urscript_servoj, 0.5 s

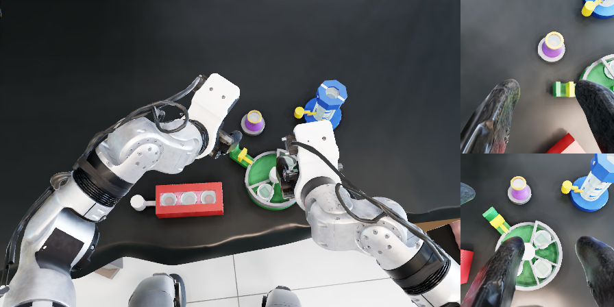R joints -37 -49 35 -25 101 47 -64, 311 -91 124, 67 16 -72, 23 -97 0, 39. L joints -52 26 -31 7 -70 68 28, 362 32 107, 53 -31 -79, -51 -86 0, 44. Camera 91 -8 723, 35 3 -94, 9 -100 0
servoj([-0.6511, -0.8485, 0.6062, -0.4424, 1.7657, 0.8227, -1.1195]) # right
rq_move(110) # right
servoj([-0.9117, 0.4585, -0.5471, 0.1151, -1.2208, 1.1913, 0.4892]) # left
rq_move(96) # left

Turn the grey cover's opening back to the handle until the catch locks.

servoj([-0.6519, -0.8502, 0.5956, -0.4482, 1.7840, 0.8300, -1.1301]) # right
rq_move(108) # right
servoj([-0.9151, 0.4656, -0.5335, 0.1126, -1.2340, 1.2069, 0.4883]) # left
rq_move(95) # left
